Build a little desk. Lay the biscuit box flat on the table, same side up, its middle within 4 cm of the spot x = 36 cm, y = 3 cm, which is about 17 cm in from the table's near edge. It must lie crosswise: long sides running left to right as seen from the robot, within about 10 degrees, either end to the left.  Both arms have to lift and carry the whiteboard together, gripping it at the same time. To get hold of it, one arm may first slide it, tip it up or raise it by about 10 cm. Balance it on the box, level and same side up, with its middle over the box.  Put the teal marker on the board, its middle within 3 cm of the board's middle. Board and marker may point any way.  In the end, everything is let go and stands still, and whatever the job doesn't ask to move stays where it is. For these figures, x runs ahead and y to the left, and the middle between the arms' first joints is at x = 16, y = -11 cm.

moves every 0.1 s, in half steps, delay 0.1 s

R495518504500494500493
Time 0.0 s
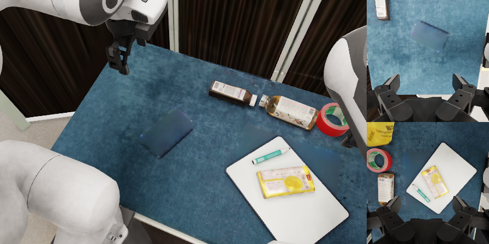C561 R587643327502600500464500407085e545558217 L471640372502600503462503408085e427559259

R489536509500488500493
R481558517500482500487
R479566517500480500492
R479568517500478500495
R479568517501478502493
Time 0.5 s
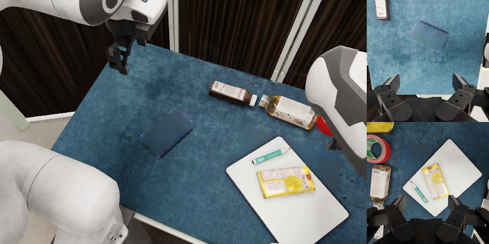C561 R583657330502600499480500402070e548556222 L471640372502600503462503408085e427559259

R480566519501480502493
R480566519501480502494
R488542514500486500500
R486544513500486500493
R483550516500480500493
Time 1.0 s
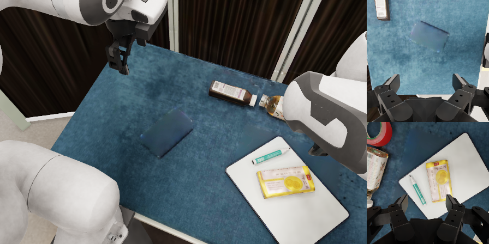C561 R579671333501600499496500400062e553552233 L471640372502600503462503408085e427559259

R477572518501478502493
R487548514501488502500
R488540514501488502492
R482548514500480500492
R477574518500478500495
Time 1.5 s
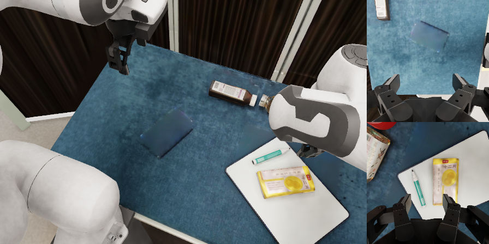C561 R574684337501600499513499401047e556551245 L471640372502600503462503408085e427559259

R488550514500488500500
R490536513502488499495
R488532512500484500495
R483548511501486502500
R489542511501490502500
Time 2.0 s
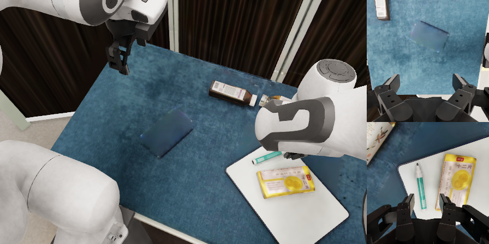C561 R570698339500600499526499404042e558551259 L471640372502600503462503408085e427559259

R492526512500492500500
R492516506500494500500
R494516507500494500500
R495514504
R495516504500496500500
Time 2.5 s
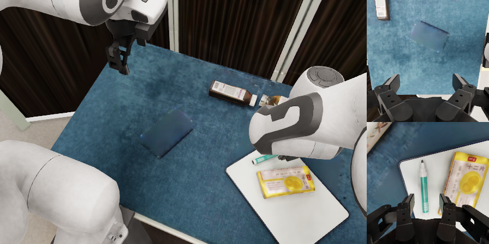C561 R569703341500600499532499405042e559553267 L471640372502600503462503408085e427559259

R494514507500494500500
R495516504
R496514506500496500500
R496510506
R497504503
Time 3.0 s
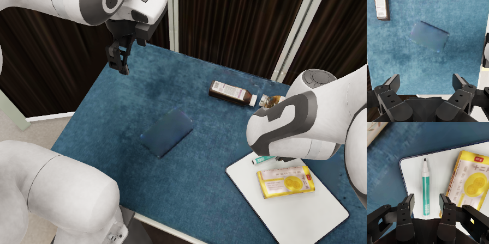C561 R568706342500600499535499406042e560554272 L471640372502600503462503408085e427559259

hold
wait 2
R498512501
R498522501
R498530501
R499526503
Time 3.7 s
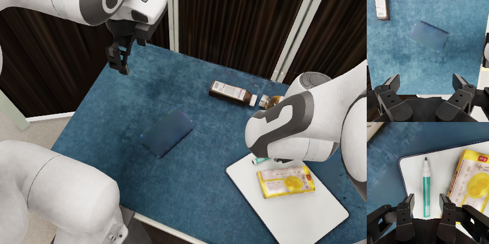C561 R567709342500600499535499406042e560555275 L471640372502600503462503408085e427559259

R501520502
R501510502
R500510500
R503510501
R503516501
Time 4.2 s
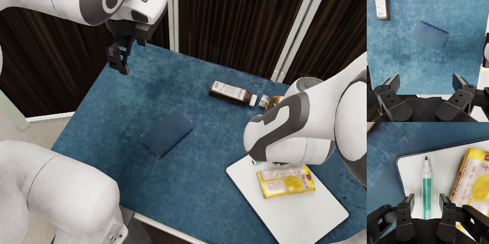C561 R567713342500600499535499406042e561557280 L471640372502600503462503408085e427559259

R503516501
R501512502
R501508502
R501504502
hold
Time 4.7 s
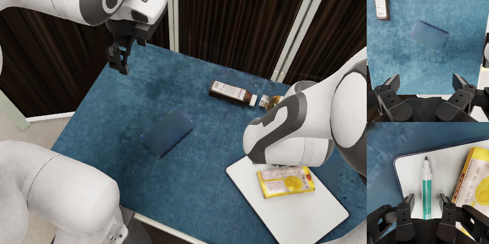C561 R567715342500600499535499406042e561558283 L471640372502600503462503408085e427559259

hold
R502500499502498499460
R500502500500498500460
R499502498500500500461
R500500500500500500472
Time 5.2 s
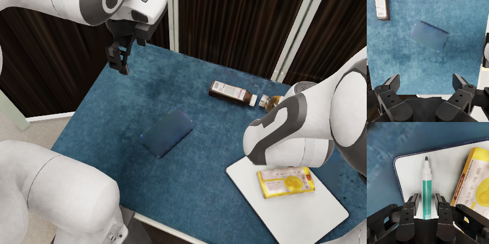C561 R567716342500600499536499407019e561558283 L471640372502600503462503408085e427559259

R500498500500500500481
R500500500500500500484
R500500500500500500484
R500500500500500500484
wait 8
R500488500
R502478499
R516466497500506500490
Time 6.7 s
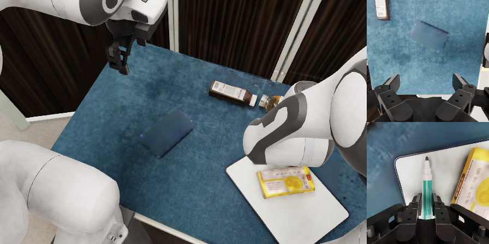C561 R567714342500600500536500407016e562558281 L471640372502600503462503408085e427559259

R531464496500514500490
R556476494500524500490
R567488494500528500490
R545498494498518501490
R544500497498520501490
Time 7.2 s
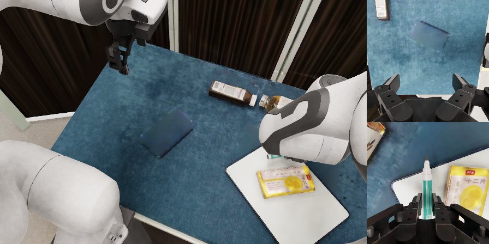C561 R580708341500600500518500402016e563555275 L471640372502600503462503408085e427559259

R553504497500526500490
R553504497500520500490
R553506497500520500490
R552504500500526500490
R551504498500520500490
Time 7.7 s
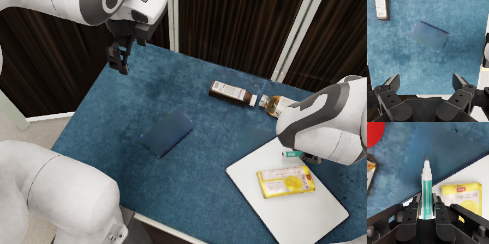C561 R593709340500600500495500400016e567556276 L471640372502600503462503408085e427559259

R552506495500520500490
R551504498500526500490
R549504499498520501490
R545508498498516501490
R533510501500518500490
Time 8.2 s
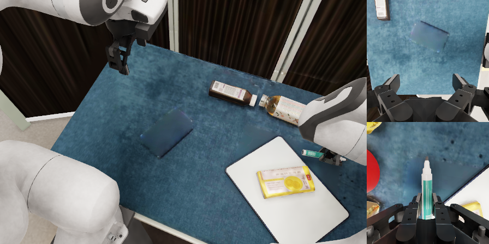C561 R605710339499600500477500403016e571557279 L471640372502600503462503408085e427559259

R538510497499516498490
R527506497499510498490
R512512502
R506518500500504500490
R508522499
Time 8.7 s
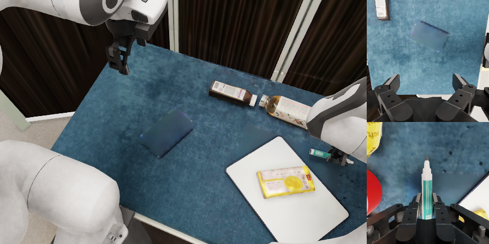C561 R611712339500600499468500405016e573559282 L471640372502600503462503408085e427559259

R509516501500504500490
R505510502
R503512503
R501516502
R501516502
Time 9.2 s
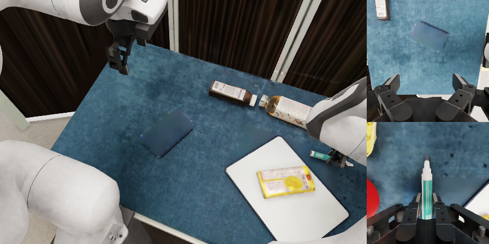C561 R612716339500600499467499406016e574561285 L471640372502600503462503408085e427559259

R501510502
hold
hold
hold
R500500500501500502529 L488506503497494499500
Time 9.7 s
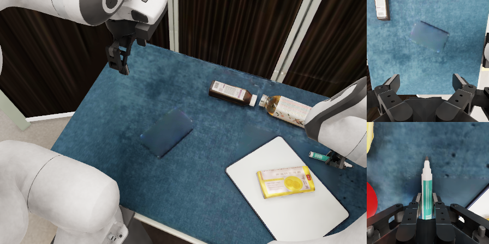C561 R612717339500600499467499406016e575562286 L471640372502600503462503408085e427559259

R500500500500500500529 L474510505497488499500
R500496500500500500528 L450520510495480498500
R498494501500500500519 L438524513494474496500
R499494498500500500509 L453520511495480498500
R500478494 L455520510495480498500
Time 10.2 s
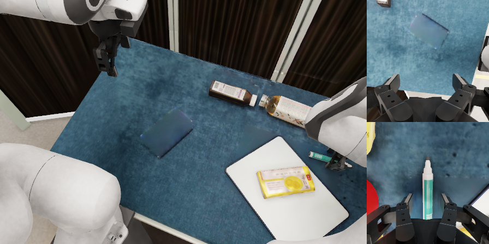C561 R612716339500600500467500406045e575561285 L460645374504600499479500402085e429559260

R501464491 L451522512493474499500
R499462492 L446522512495480498500
R499478477500496500512 L449520513496480500500
R503490460499492498512 L448520511493474499500
R504490459499494498509 L448520511493480499500
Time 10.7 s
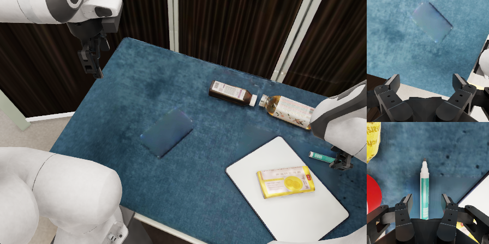C561 R613710335500600500470500405056e573558278 L447650376507600494501494400085e431557264

R505494455499494498508 L447522514493480499500
R502504449499492498508 L447520514494474500500
R503508451499492498505 L446520512494478500500
R505504450501492497507 L447520514494480500500
R504504448501490497507 L449522513492476501500
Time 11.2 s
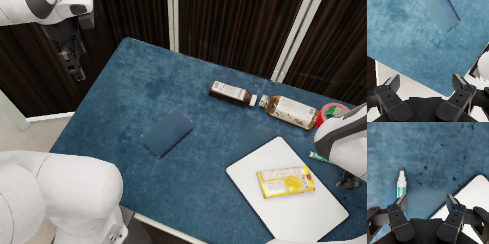C561 R614711324502600499476500403067e573556273 L434655379509599490521488403085e434554272

R505504450501492497505 L449520513492480501500
R503504451499492498508 L446520512492480501500
R504504453499492498508 L449518513492476501500
R504506453499494498505 L447520509494480500500
R504504457501494497505 L456518510494484500500
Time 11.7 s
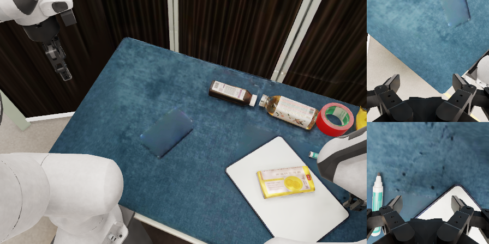C561 R615712310504600499483500401080e574555269 L419661381512598484541481411085e434552282

R501502467499494498505 L470512511494484500500
R502502469500494500505 L467512510494486500500
R504502472 L474510506496490500500
R503500481502496499500 L482506503497492499500
R499500487 L488504503498494501500
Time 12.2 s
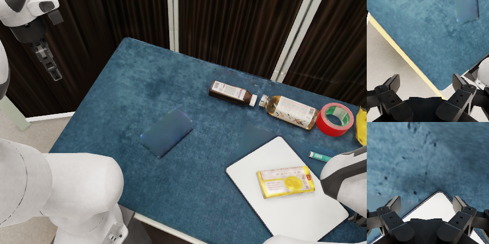C561 R616713304504600499488500401085e575554267 L413664383513597482551478417085e434551290

R499500487 L486504504498494501500
R499500487 L489506505498494501500
R501500487499498498500 L484506504497494499500
R501500487 L486506504497494499500
R499500487 L489506505498494501500
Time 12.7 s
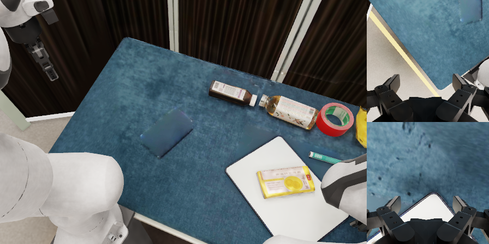C561 R616714300505600499489499401085e575554266 L409665383514597481555476420085e434551292

R500500494 L494502502
hold
hold
hold
R500510500
R499520498
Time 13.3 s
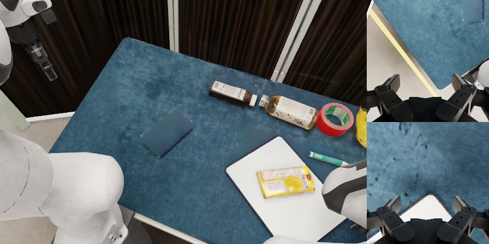C561 R616714300505600499489500401085e576555267 L409665384514597481557476421085e434551293

R497526499
R500522500
R503516501
R503514501
R501514502
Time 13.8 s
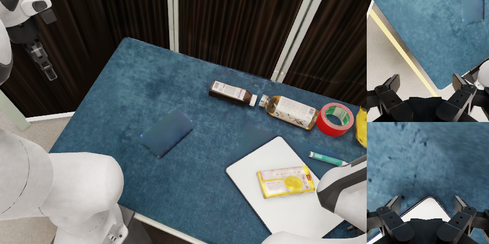C561 R616719299505600499489500401085e579557272 L409665384514597481557476421085e434551293

R499514503
R500514500
R500512500
R500508500
R501506502
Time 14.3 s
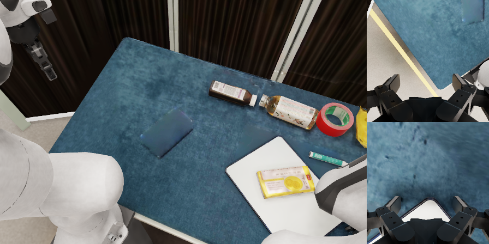C561 R615721299505600499489500401085e581559275 L409665384514597481557476421085e434551294

R501506502
R501506502
R501506502
R501506502
R501506502
R501506502
R501502502 L496504500498496496500
R501500502 L492510501500492494500
R496496502 L486518502499486487500
R493494503 L482522503500480485500
R483496505 L477526503499478483493
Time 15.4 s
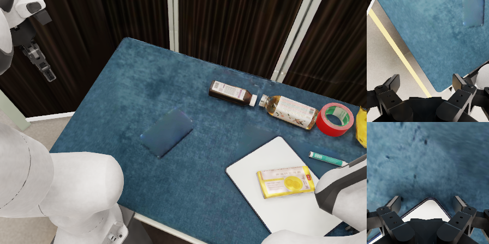C561 R615720300505600499489500401085e581558275 L406669384523596482563471428085e433551298

R476500506 L477526503497478482493
R468500511500498500500 L480526504497478482493
R465500519 L478524505497480482500
R455500528 L480524504497480482500
R450500532 L480524504494480481500
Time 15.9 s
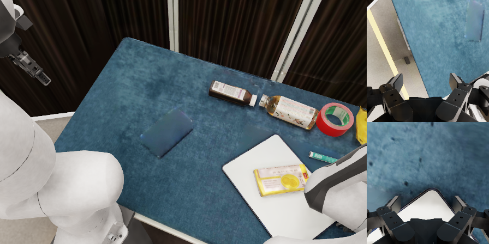C561 R607720304505600499491500400085e576558276 L399676384540590485571459442076e429553310

R443500535500498500500 L478524505492480482500
R441498536 L478522505492480482500
R439500536500498500500 L478522505494480481494
R441500536 L478522505494480481494
R441500536498498501500 L478524505491480480493
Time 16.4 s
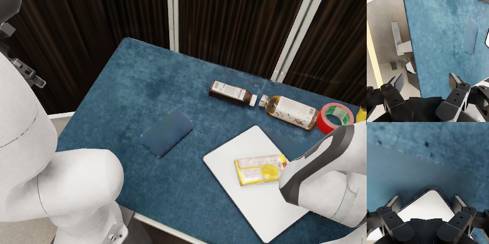C561 R592720313506600500493500400085e568558280 L393683384557582488572444460070e425558324

R439500536 L479522507490482481500
R438500539500498500500 L477522507490482481500
R439500536 L476520506490482481500
R440502534 L476520506490482481500
R441504536498498501500 L476522506488484481500
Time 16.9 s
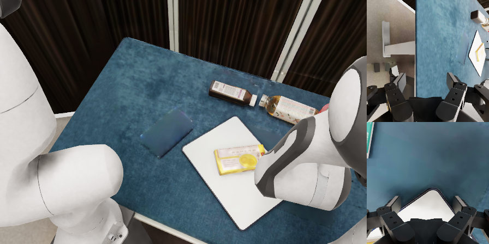C561 R577720322505600500495500400085e559558282 L387690385572569492567429478067e416568338

R439504536 L477522507488484481494
R440502534498498501500 L477522507487484479494
R439502535 L479518507488486481495
R439502535500498500500 L481514506489490485500
R439504535 L490506508494494492500
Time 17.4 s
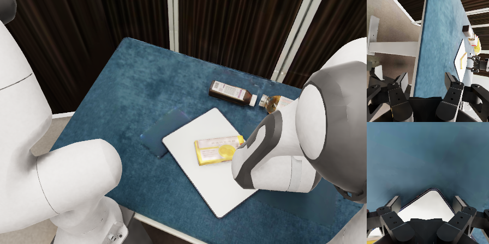C561 R561720332505600500498500400085e552559284 L382696385583556494556417495060e407579346

R438504533 L496498506
R438502533497498499500 L500494504
R439502535 L501494502
R440502534500498500500 L501496502
R440502534 L501496502
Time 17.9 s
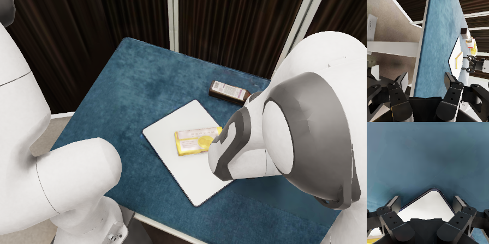C561 R545720340505600500500500400085e544561286 L381697386583555495555416496060e405582347

R439504530500498500500 L501496502
R435504532 L501496502
R435504532497498499500
R439502530
R438500533500498500500
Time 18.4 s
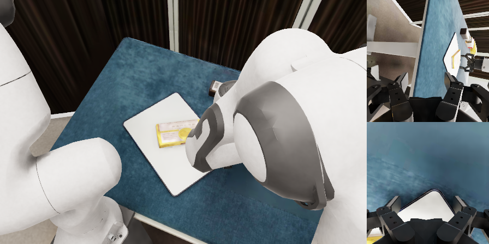C561 R529720348505600500503500400085e538564288 L381696386583555495555416496060e405581347

R437502531
R438506528499498498500
R436504529
R435502532499498498500
R437502531500498500500
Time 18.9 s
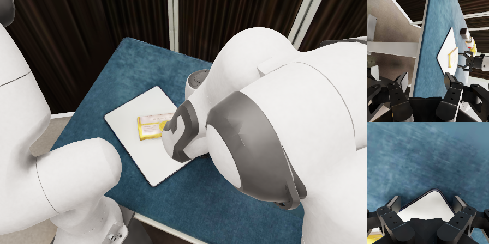C561 R513720356505600501505500400085e531567290 L381696386584555495555416496060e405581347

R438504528498498501500
R436504529
R434502530500498500500
R434502528
R437504525499498498500
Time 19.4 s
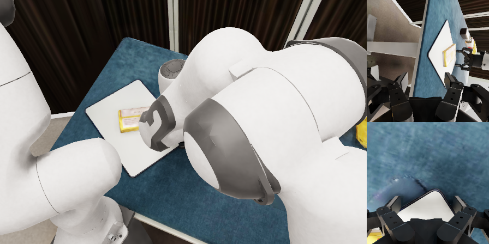C561 R496720364505600501507501400085e525572293 L381696386583555495555416496060e405581347

R439504526
R445502525499498498500
R452502520
R465504515
R472504512498498501500
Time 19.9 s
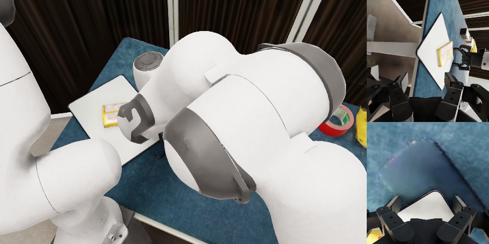C561 R483720369505600501509500400085e520576295 L381696386583555495555416496060e406581347

R490500507
R501496502
R506480500
R506470498
R505468496
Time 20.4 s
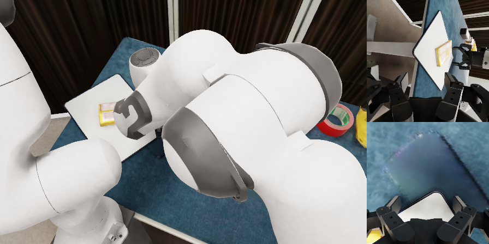C561 R482717370505600500510500401085e520576295 L381696386583555495555416496060e406581347

R506478498
R504490498
R504490498
R503488497
R501484497
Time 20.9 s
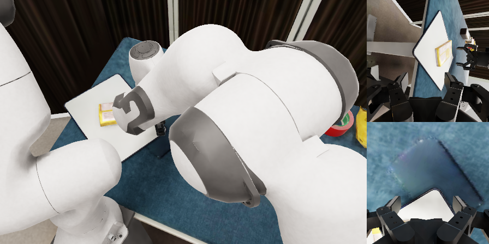C561 R483713370505600500510500401085e522573293 L381696386583555495555416496060e406581347

R501484497
R502486499
R502494499
hold
hold
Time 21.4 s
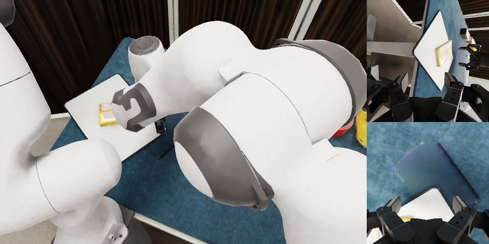C561 R483710370505600500510500401085e523572292 L381696386583555495555416496060e406581347

hold
R486500504
R473500509
R449500519501500502500
R437502525499498503500
R444502521
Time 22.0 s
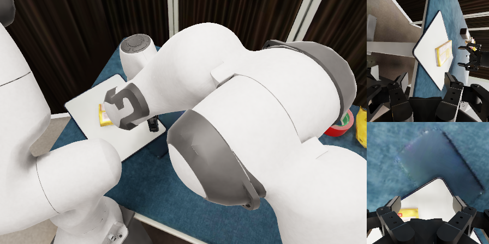C561 R474709373504600501511500401085e520575293 L381696386583555495555416496060e406581347

R446502521
R441500525499498503500
R438500524
R447502523499500503500
R459502517
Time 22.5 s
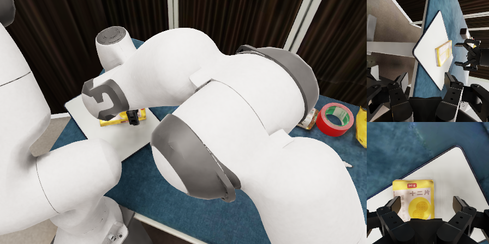C561 R460710379502600500512500401085e515582297 L381696386583555495555416496060e406581347

R464500513499500503500
R470500511
R476500510
R483502507498498501500
R484502504
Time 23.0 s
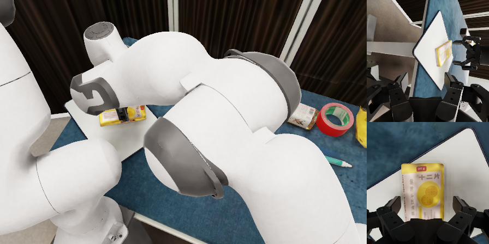C561 R453709382501600500513500401085e513586299 L381696386583555495555416496060e406581347

R487500505
R485500506
R485502506
R484502504
R491502504
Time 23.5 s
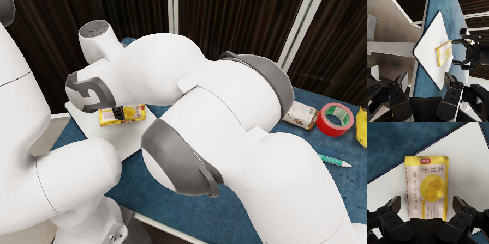C561 R450710383501600500514500401085e512588300 L381696386583555495555416496060e405582347

R496500502
hold
hold
R502506499499498503500 L506514504499500487500
R503512497 L512530508497500477500
R503522497501496502500 L514550513498500468491
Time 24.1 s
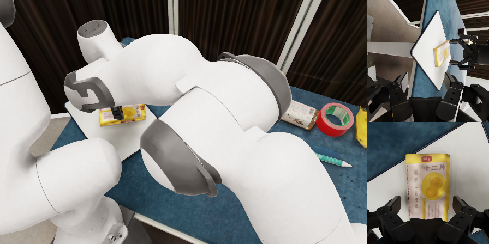C561 R450710383501600499514499401085e511589300 L383698386588548494548412497060e402587349

R501528497 L515552515499500466491
R500534500 L516544517498500464490
R501532502 L511544515499500466500
R499520503 L505528511500500480500
R496506502 L505520511499500483495
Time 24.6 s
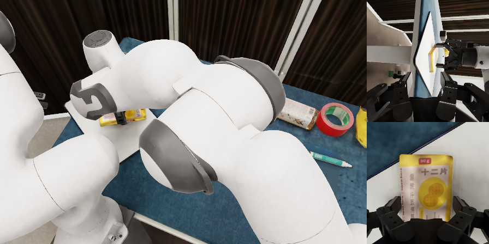C561 R450718382501600500515500401085e510592302 L388712389598521494521402499047e391608354

R498500501 L507512510497500484495
L508526510499500481500
R500504500 L505530507500498485500
L503512507499500487500
L501506508498500490500
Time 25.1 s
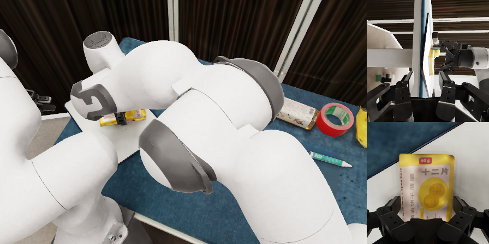C561 R450718382501600500516500401085e510592302 L390715390600508494508400500042e386621353

L502512506501500491500
L502514504501500491500
L502510504500500489500
L500508506499500492500
R500500500500500500460 L500506504
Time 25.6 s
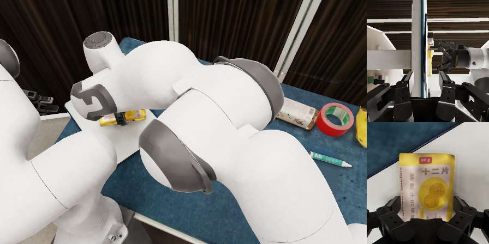C561 R450718382500600500516500401085e510593302 L391719391600500494500400500042e385627353

R500500500500500500460
R500500500500500500460 L496494502
R501500497500500500460
R499500498500500500460
R501500497500500500460
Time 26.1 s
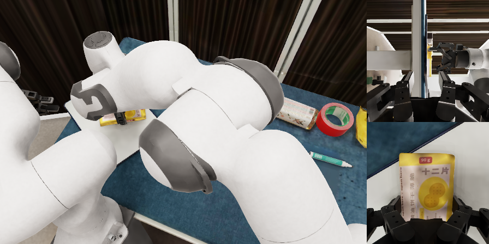C561 R450718383500600500516500401077e510592302 L391719392600500494500400500042e384629352

R501500497
R501500497
R502500499
R500500500
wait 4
R502488499 L506502500
R502476499 L511502500
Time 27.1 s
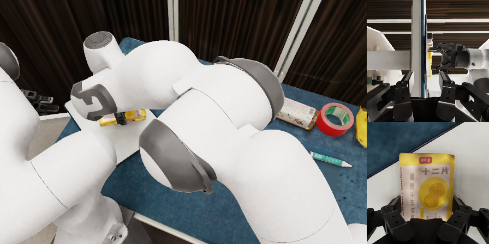C561 R450718382500600500516500401077e511591302 L391718392600500494500400500042e384628353

R525458503500506500490 L523502499
R545450505500512500490 L530500498
R569466499500516500490 L532498498
R569484488501518502490 L527500497
R563494484503518501490 L523500497
